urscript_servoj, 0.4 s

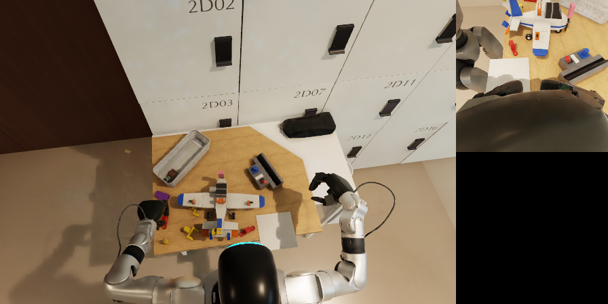R joints -6 -59 -16 -5 -2 22 46, 285 -256 195, 0 77 -64, 100 -1 0, 21, tips -29 69 129, -28 97 125, -56 43 54. L joints -26 77 -62 2 -1 9 15, 278 253 51, -2 -18 -98, 98 -22 2, 16, tips 6 72 129, 2 94 130, 43 42 58. Camera -32 39 1115, 47 -3 -88, -7 -100 0
servoj([-0.1037, -1.0278, -0.2756, -0.0872, -0.0387, 0.3919, 0.8109]) # right
rq_move(199) # right
set_thumb([-0.029, 0.069, 0.129]) # right
set_index([-0.028, 0.097, 0.125]) # right
set_middle([-0.056, 0.043, 0.054]) # right
servoj([-0.4498, 1.3499, -1.0791, 0.0367, -0.0244, 0.1638, 0.2698]) # left
rq_move(211) # left
set_thumb([0.006, 0.072, 0.129]) # left
set_index([0.002, 0.094, 0.130]) # left
set_middle([0.043, 0.042, 0.058]) # left

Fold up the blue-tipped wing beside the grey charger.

servoj([0.0671, -0.7453, -0.2931, -0.2371, -0.1003, 0.2666, 0.5027]) # right
rq_move(44) # right
set_thumb([-0.032, 0.049, 0.132]) # right
set_index([-0.032, 0.115, 0.127]) # right
servoj([-0.4813, 1.4935, -1.0247, -0.1264, -0.0732, 0.1811, 0.1757]) # left
rq_move(255) # left
